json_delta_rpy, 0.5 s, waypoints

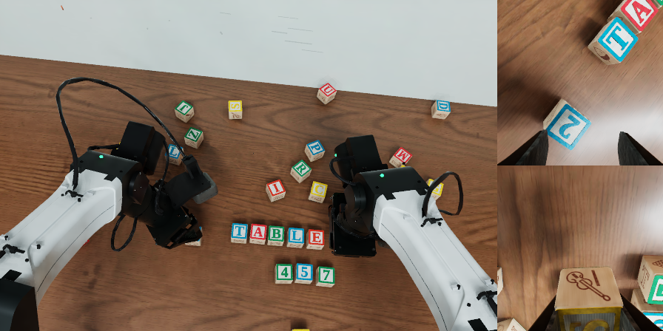R 379 -150 72, 8 2 -100, -99 -6 -8, 29. L 364 122 74, 6 -46 -89, -74 -61 27, 48. Camera 134 9 777, 46 3 -89, 11 -99 3

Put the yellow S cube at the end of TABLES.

{"right": {"position": {"x": 4.7, "y": -1.2, "z": 0.8}, "rotation": {"roll": 0.9, "pitch": 0.1, "yaw": -1.1}, "grip": 0.20}, "left": {"position": {"x": 4.2, "y": 2.5, "z": 1.8}, "rotation": {"roll": 11.7, "pitch": 4.3, "yaw": 23.8}, "grip": 0.53}}
